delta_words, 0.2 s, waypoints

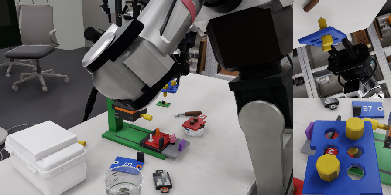R 108 394 1113, -22 58 -79, -96 0 27, 30. L -6 289 917, 40 49 78, -78 -27 57, 26. Camera 590, 0 39 92, 100 0 0

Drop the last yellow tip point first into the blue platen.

R near 1 close 12 L left 20 up 21 near 20 tipnear 3 cw 6 tipleft 7 close 1
